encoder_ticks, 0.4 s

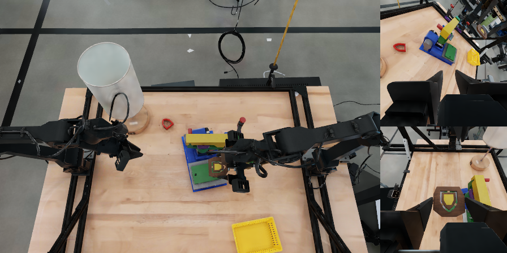R joints 11 84 75 -41 6 7, -53 -69 243, -1 64 -77, 100 3 2, 64. L joints 3 45 40 -35 2 -37, 1 199 214, -1 -77 -64, -77 -41 49, 22. Camera -271 15 1049, 40 1 -92, 1 -100 -1
2179,3004,2899,1583,2116,2124,64,2088,2556,2498,1644,2072,1622,22

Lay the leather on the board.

2217,3135,2940,1691,2230,2233,22,2088,2556,2498,1644,2072,1622,23
